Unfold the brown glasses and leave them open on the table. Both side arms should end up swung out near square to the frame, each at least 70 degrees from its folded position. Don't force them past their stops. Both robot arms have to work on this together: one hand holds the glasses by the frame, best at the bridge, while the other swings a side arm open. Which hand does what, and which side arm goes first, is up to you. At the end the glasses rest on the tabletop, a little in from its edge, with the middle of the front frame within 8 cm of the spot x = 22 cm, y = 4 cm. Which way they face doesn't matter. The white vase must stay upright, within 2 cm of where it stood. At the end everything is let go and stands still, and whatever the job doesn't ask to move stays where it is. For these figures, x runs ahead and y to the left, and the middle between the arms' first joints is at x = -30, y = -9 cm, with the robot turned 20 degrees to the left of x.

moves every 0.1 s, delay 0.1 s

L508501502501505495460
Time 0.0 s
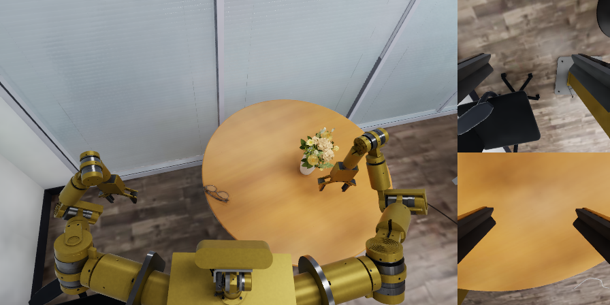C557 R622799392503600501600497497092e655747356 L384799375501600500600499498091e345753348

L516502502502510490460
R501498501 L524503503504514486460e479501480
L530504504505517484460e478504476
L530505505508519484473
L538506506510522482486
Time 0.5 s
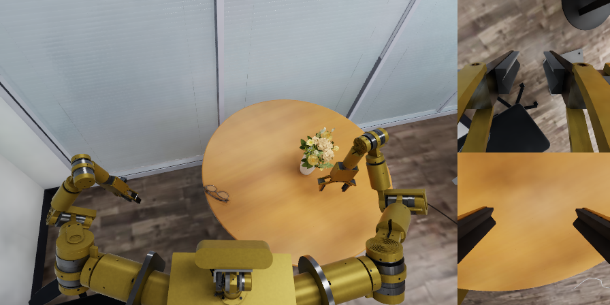C557 R622799392503600501600497497092e655747356 L399800379528596507590477464019e340757340

L542508506513523482500
L546508507516524483500
L549510507519524484500
L551512509521523484500
L553515507525521487500
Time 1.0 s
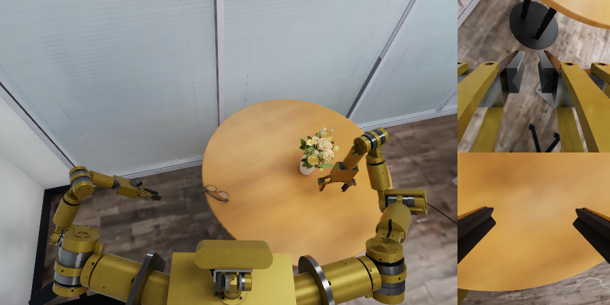C557 R622799393503600501600497497092e655747356 L425802386562577517551477417017e343772324

L553515508528518488500
L552515503529517491500
L550514502531515494500
L547511497534514498500
L544509494534511500500
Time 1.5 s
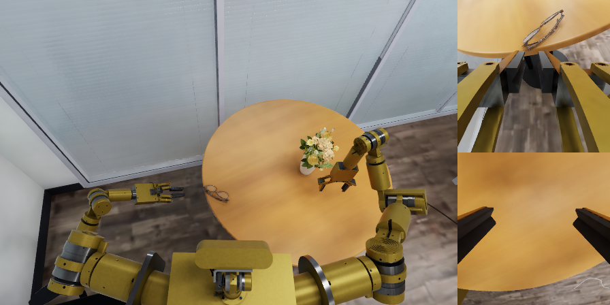C557 R622799393503600501600497497092e655747356 L452805393579550536519535408017e356787303

L540507490533510504500
L536506487532510508500
L533506488529508512500
L529509491526506514500
L526508493520504513500
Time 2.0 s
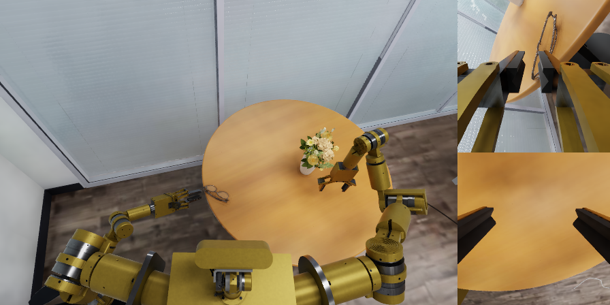C557 R622799393503600501600497497092e655747356 L471807390578537549493584447017e367792286

L520510496515502513500
L512506497507501507500
L504504497
L500502499
L498502499
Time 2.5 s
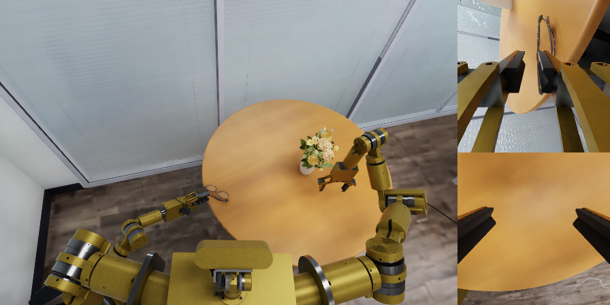C557 R622799393503600501600498497092e655747356 L477808389575539553482590459017e375793282

L498502499
L498503500
L499502500
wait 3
L507506505
L514511509
L517511511
L517510511
L515508510
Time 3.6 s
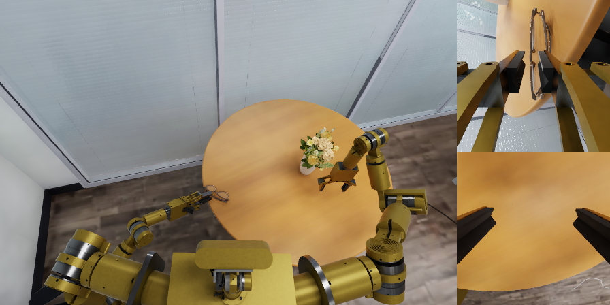C557 R622799393503600501600498497092e655747356 L482814393575540553482589458017e378794285

L513506509
L511504508
L510504507
L506502504
L502500502
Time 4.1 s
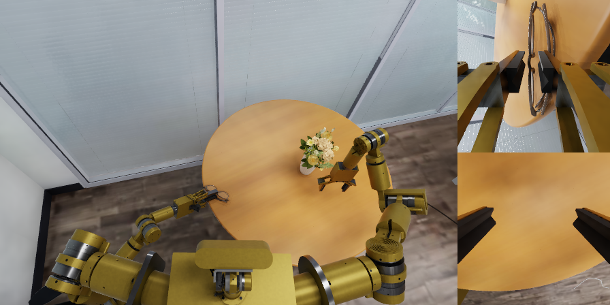C557 R622799393503600501600498497092e655747356 L487817397575540553482589458017e383795288

hold
hold
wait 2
R498498492501496500460 L504498499
R496496484502491500460 L507497498
R491495485503488501460 L506497499500500500483
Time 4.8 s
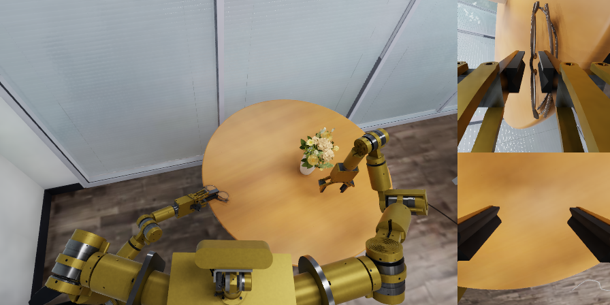C557 R621798389502600502600498504062e656746355 L488817397575540553482589458017e384795289

R485494488504486502460e516489495 L502499500500500500483
R478493492504485504460e516484497 L500499500500500499494
R479490495504484504469
R470489499505483506488 L502492500498499499500
R465489501505482507500 L504483500497499498500
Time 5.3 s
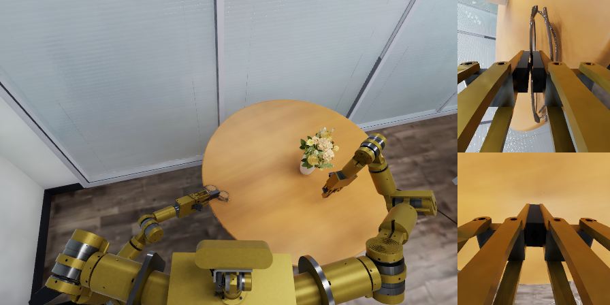C557 R609794385493599509594504533000e660743354 L489816396575541553482588457004e386795290

R462489502505481507500e501489504 L507475501496500496497
R459488503505482508500e501488504 L507472501494499495497
R461487506506482508500 L509472502490498491497
R459488507507482508500 L513474502486498487497
R457489508509482509500 L513476503482497484497
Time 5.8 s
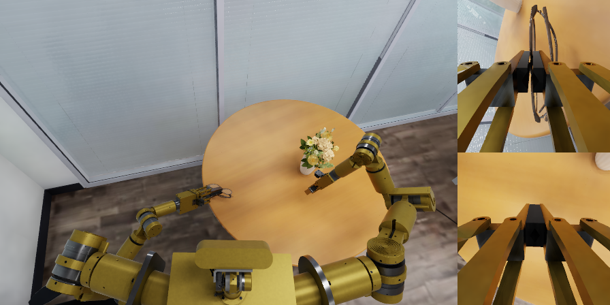C557 R587788387474596513575512565000e657742356 L494803396579539547495581441004e390795296

R457489510510482509500 L514477503480496482497
R459490511510483509500 L514481502477496481497e503499516
R459490512511483509500 L512485502474497480497e500499515
R461491512512485508500 L507491503473497480497
R462492512512486509500e500510495 L506493503471495480497
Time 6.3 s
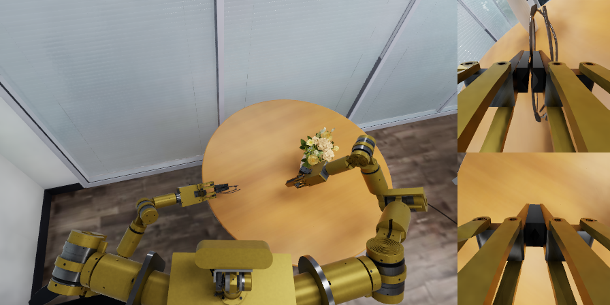C557 R564781394452585521548505588000e654747356 L500795396589528537523541412004e394795303

R463494512513486509500e502512492 L505495502470496480497
R466496512514487508500 L505495501470496479497e498500502
R466497510513487507500 L504497503470496479497e495501500
R465498509513488508500 L503501501470497480497
R464500508513490508500 L502499502470496480497
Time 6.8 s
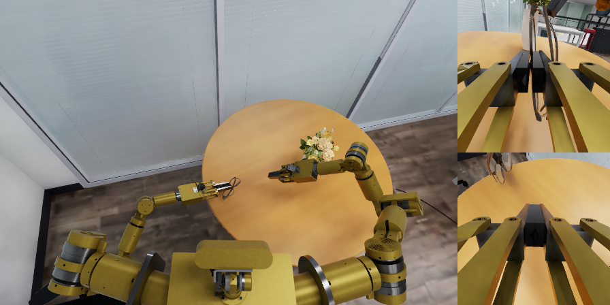C557 R544777402433569528524484596000e652755352 L503793395594513530533474409004e396795303

R466503507512491507500 L503498501471497480497
R464503506511492507500 L503498500473497481497e500501494
R464506506510494507500 L502499501475497482497e498501493
R464507505509494507500 L502501499478498484497
R465509505508495506500e484519489 L502501501480498486497
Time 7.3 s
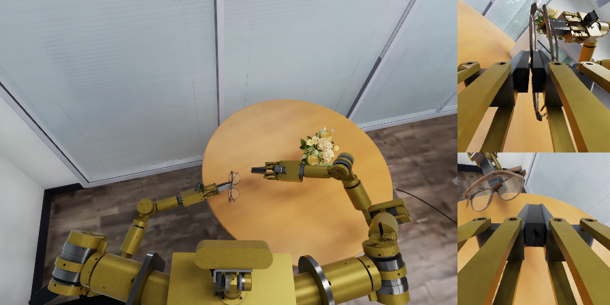C557 R525777407421552532514464592000e646767346 L505791396594495533518425437004e398796300

R470508505506497505500e486515491 L502500501484499489497
R475508503504498504500 L501499501487499491497e495500497
R486505501502499502500 L500499501493499495497e492501499
R496502498 L500502498
hold
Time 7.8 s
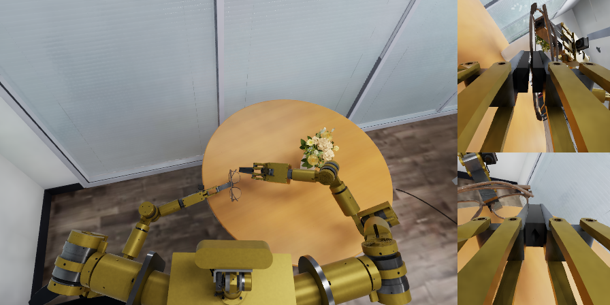C557 R515780409417545533513458590000e639773343 L506790396593489536508412453004e399796297

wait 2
R495500503
R490501506500501501500
R488502505
R488504503
R491503502
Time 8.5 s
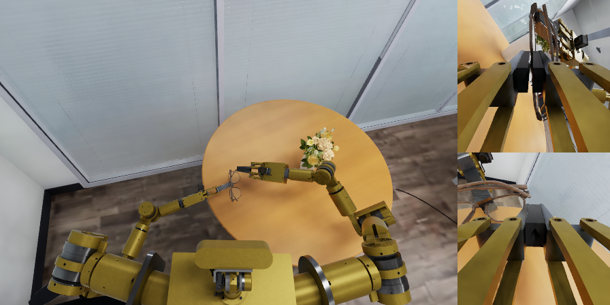C557 R511782412417544534514459590000e636774343 L506790396593489536508412453004e399796297

R494502501
R498494497
R500487493
R498488489501498500500
R496491486501496500500
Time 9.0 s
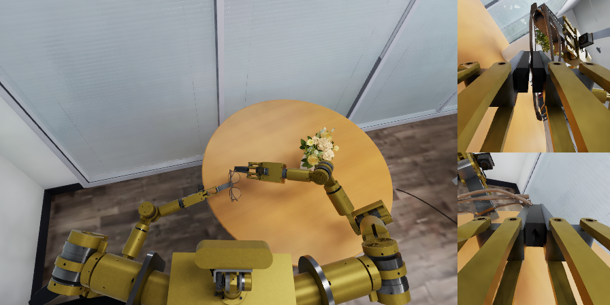C557 R509779409416544533513458590000e635773344 L506790396593489536508412453004e399796297

R495492481501494499500
R494492478501493499500e504492507
R493492472501493499500
R494493467501492499500
R494496469501491499500
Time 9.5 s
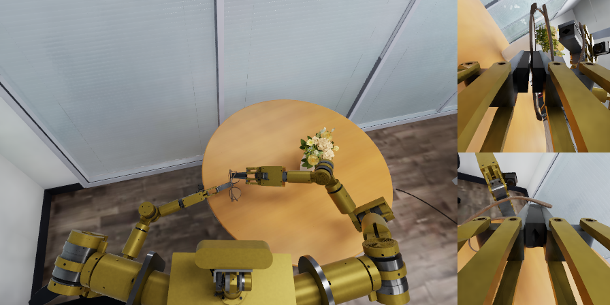C557 R506775395413545522501457590000e636771347 L506790396593489536508412453004e399796297

R494502473501491499500
R498499476500491499500
R502496478499491499500
R502497480500491500500
R503500480500491500500
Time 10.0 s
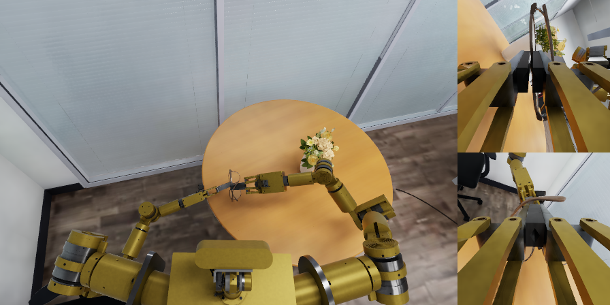C557 R505773382411546506484457589000e637769348 L506790396593489536508412453004e399796297

R504502480500495499500e510495500
R503503483e513498497
R504506485
R503505487
R507503498
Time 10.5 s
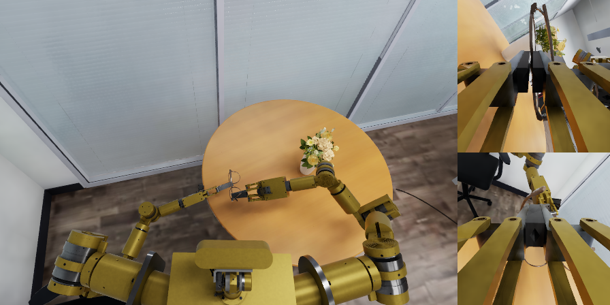C557 R506775373411546502479457588000e641768347 L506790396593489536508412453004e399796297

R510499509
R521505519501500497500
R530512525501499495500
R527525521501500494500
R520537513502500493500
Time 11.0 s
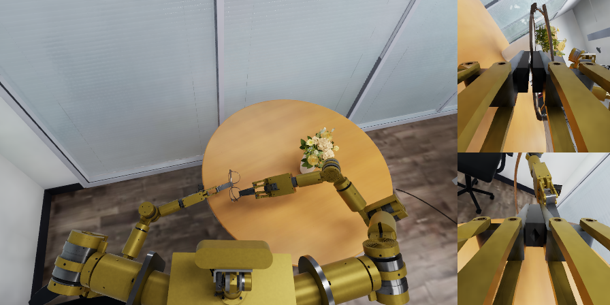C557 R517780381414551502476456587000e646766346 L506790396593489536508412453004e399796297

R509542498501499493500
R499542488501500493500
R491531489500499496500
R487520494
R491510497
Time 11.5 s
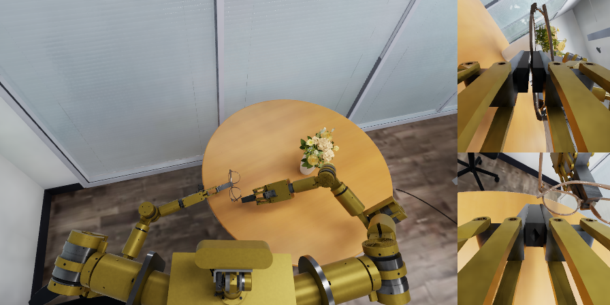C557 R517798379419559502471457586000e646769343 L506790396593489536508412453004e399796297

R497503497
hold
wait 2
R494503499
R488507499499500499500
R490505498
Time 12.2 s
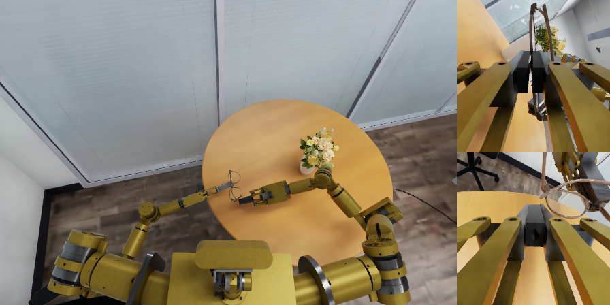C557 R514801378420560502471458586000e643770343 L506790396593489536508412453004e399796297

R494501499
R498495497
R501489494
R502486494
R502485494
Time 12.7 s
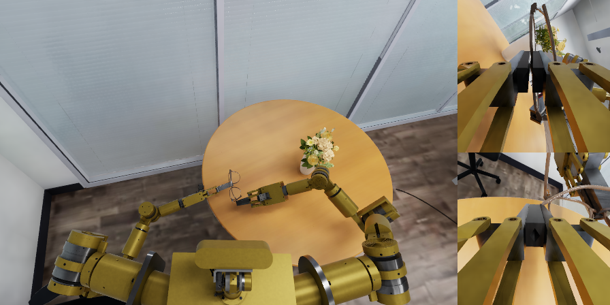C557 R513798376420560501471459586000e641770344 L506790396593489536508412453004e399796297

R498480500500502502500
R493477506500504504500
R491474510500504505500
R490471511499505505500
R489468516499506506500e496492510
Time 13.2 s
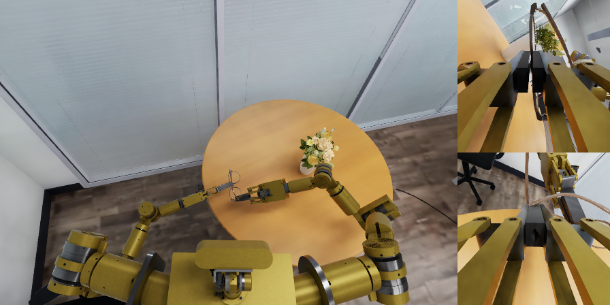C557 R510786378417555506479459589000e641768346 L506790396593489536508412453004e399796297

R487467520500505506500e495492510
R491474519500505506500
R493478515500506507500
R496482513499506507500
R498482512499506507500
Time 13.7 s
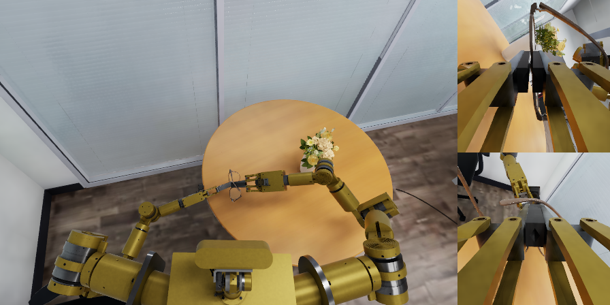C557 R505772388411544515494458590000e639767349 L506790396593489536508412453004e399796297

R499484514499505505500
R499486516500503503500
R499488516
R499490514
R503496505e506494503
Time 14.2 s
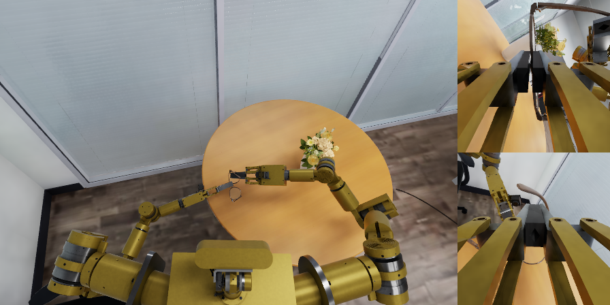C557 R505766396410539519502459591000e639767349 L506790396593489536508412453004e399796297

R506501496e513497497
R505504496
R502502499
hold
hold
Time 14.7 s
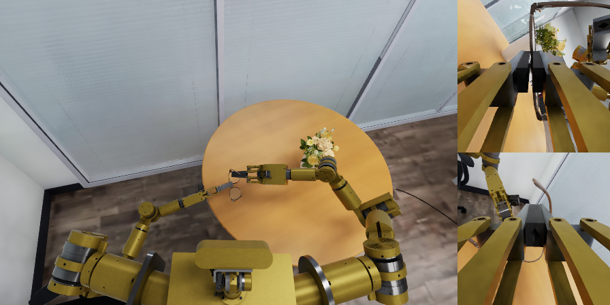C557 R506765395410539520502458591000e642765349 L506790396593489536508412453004e398796297

hold
R514500497500498498500
R527500494500497496500
R534501496501498494500
R535501496501498493500 Le490500503
R536500496498500491500 L502502502503504505497e482499519
R536500496496502490500 L503506504505508511497
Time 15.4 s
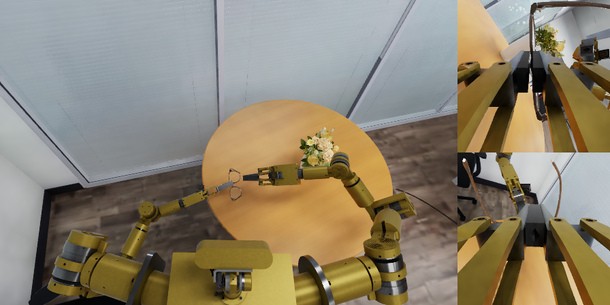C557 R522766390414549514493461592000e651757351 L506792396594492534509413452004e396795303

R536497497496502487500 L504503510507511515497
R537497496496502485500 L506502511509513518497
R532493497496501486500 L506501514510514522497
R530494498495502486500 L506501515510514524497
R523493498497502489500 L506501517511514526497
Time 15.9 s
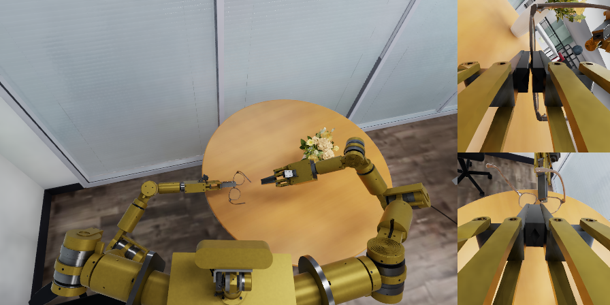C557 R542767387431572510488475596000e655742357 L509796400596524511525427437004e391785329

R516493499498501492500 L507500516511513527497
R508497500499500496500 L507500516512511528497
R500497501 L508499516512510528497
L510499515511509527497
Re504494500 L511500515511507527497
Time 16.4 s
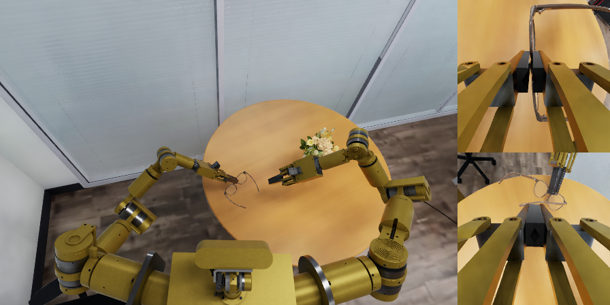C557 R546765386437577510487477596000e653736361 L511801407571570502543459419004e402761357

Re504494499 L512501513512505525497
L512502512512504523497
L511504510511504521497
L511505507510503519497
L508506505509501516497
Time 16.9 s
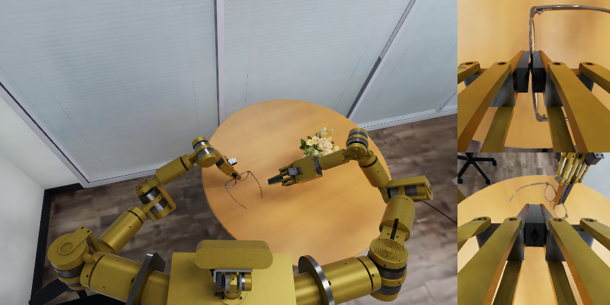C557 R546765386437577509486477596000e654735361 L514804413535592515548496412004e427738362

L507507502507501513497e533474488
L506510500504501509497e523480490
L500511504503499506497
L500512502502500502497
L501513500
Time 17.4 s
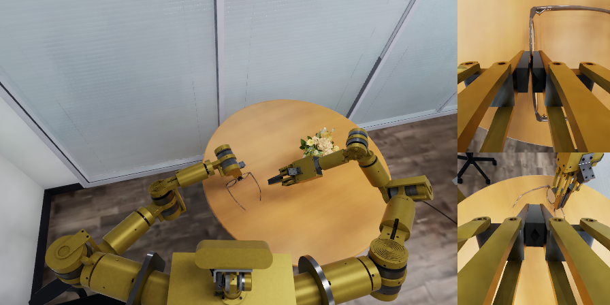C557 R546765386437577509486477596000e654735361 L516809414521595523547511412004e440729357

Re504494499 L500513500
Re504494499 L500511500e499498501
L500506500e498496502
L497502504
L499501502
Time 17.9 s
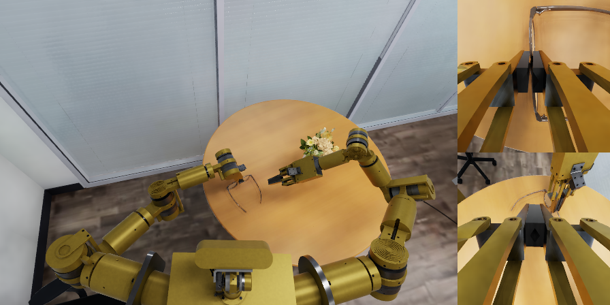C557 R546765386437577509486477596000e655734360 L516813414521595523547511412004e439730357

hold
hold
L500501502
hold
hold
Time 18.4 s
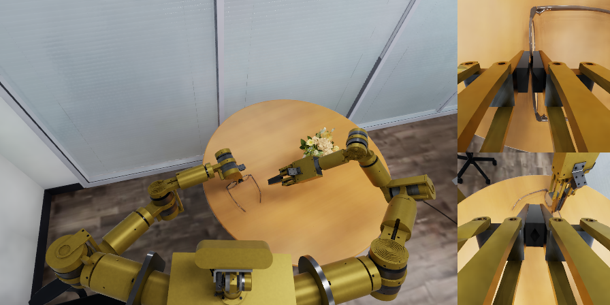C557 R546765386437577509486477596000e655733360 L516813414521595523547511412004e439730357

hold
L500501500500500500523
L500500500500500500523
L500500500500500500518
hold
hold
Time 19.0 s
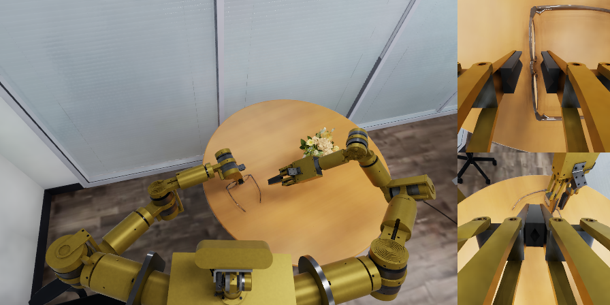C557 R546765386437577509486477596000e655733360 L516813414521595523547511412025e439730357

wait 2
L499494499
L498489497
L495479496
L493471494
L493464494e486479513
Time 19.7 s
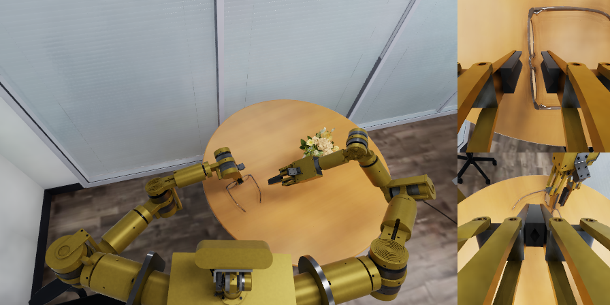C557 R546765386437577509486477596000e655733360 L514805411520595523546511412025e436727360

L493461493e487474513
L491468499
L495478500
L498489500
L500496501
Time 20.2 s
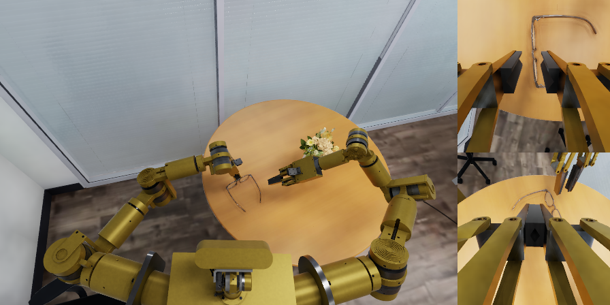C557 R546765386437577509486477596000e655733360 L511792409520595524546512412025e431720364

hold
hold
hold
hold
hold
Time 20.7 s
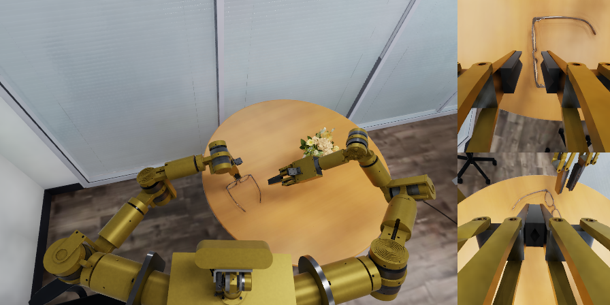C557 R546765386437577509486477596000e655733360 L511792410521595524546512412025e431720364

hold
hold
hold
hold
hold
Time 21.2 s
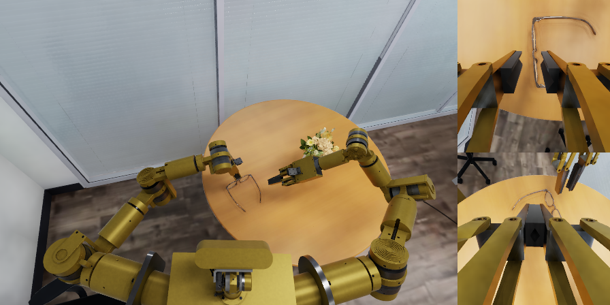C557 R546765386437577509486477596000e655733360 L511792410521595524546512412025e431720364

hold
hold
hold
hold
hold
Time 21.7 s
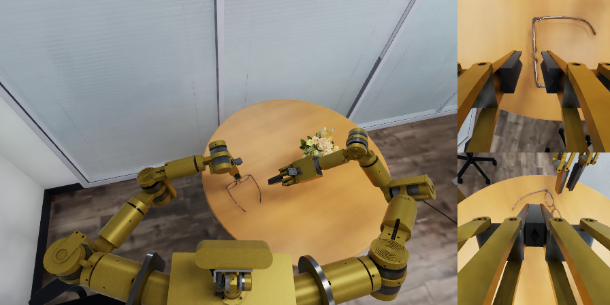C557 R546765386437577509486477596000e655733360 L511792410521595524546512412025e431720364

done
